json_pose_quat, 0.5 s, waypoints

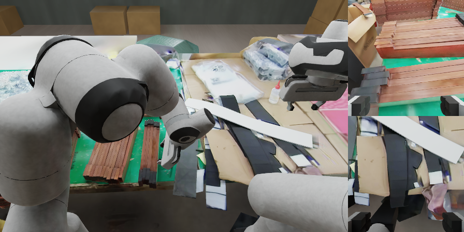R 320 -470 366, -3 2 -100, 1 -100 -2, 78. L 336 37 122, 8 62 -78, 99 -14 0, 78. Camera -218 24 800, 76 -5 -65, -6 -100 1
{"right": {"position": [0.320, -0.470, 0.366], "rotation": [0.008, -1.000, -0.007, 0.014], "gripper": 0.078}, "left": {"position": [0.336, 0.037, 0.122], "rotation": [0.220, -0.711, -0.620, -0.249], "gripper": 0.078}}

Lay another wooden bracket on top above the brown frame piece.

{"left": {"position": [0.262, -0.007, 0.088], "rotation": [0.379, -0.574, -0.573, -0.446]}}
